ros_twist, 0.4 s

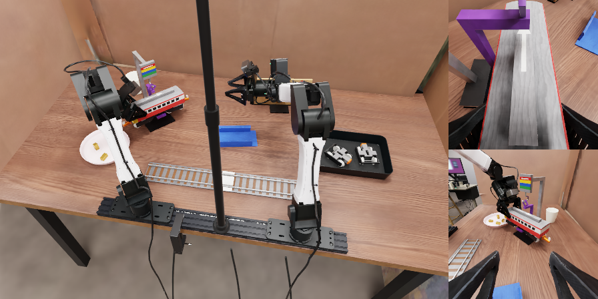R 415 35 220, 1 99 -14, 100 0 0, 54. L 371 376 112, 53 -55 -64, -70 -71 3, 69. Camera -472 -96 919, 65 11 -75, 17 -99 0

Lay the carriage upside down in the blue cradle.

right_twist: {linear: {x: 0.000, y: 0.000, z: 0.000}, angular: {x: 0.00, y: 0.00, z: 0.00}}
right_gripper: {position: 0.054}
left_twist: {linear: {x: 0.001, y: 0.000, z: 0.001}, angular: {x: 0.01, y: 0.00, z: -0.01}}
left_gripper: {position: 0.027}
